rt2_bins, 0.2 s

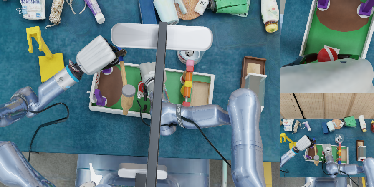R 398 14 85, -23 31 -92, 97 18 -18, 44, tips -8 91 122, -23 125 146, -25 79 89, -39 79 74, -58 82 68. L 439 89 241, 18 -71 -69, 39 -59 71, 12, tips 2 99 115, 23 110 141, 24 77 86, 39 75 74, 56 75 66. Camera 32 7 1244, 28 2 -96, 6 -100 0

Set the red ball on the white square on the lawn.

0 128 127 116 128 128 127 255 128 128 128 128 128 128 128 128 128 128 128 128 128 128 128 128 128 128 128 128 128 255 128 128 128 128 128 128 128 128 128 128 128 128 128 128 128
